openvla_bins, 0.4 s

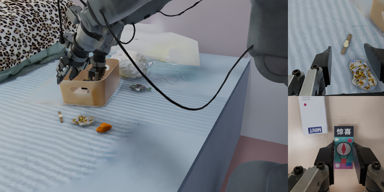R -207 -17 1255, -21 87 46, 35 -37 86, 23. L -251 -50 966, -48 54 69, 65 -30 70, 42. Camera 499, 0 -92 -39

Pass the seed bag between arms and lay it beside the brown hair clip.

129 122 125 128 128 128 91 128 128 128 128 128 128 109
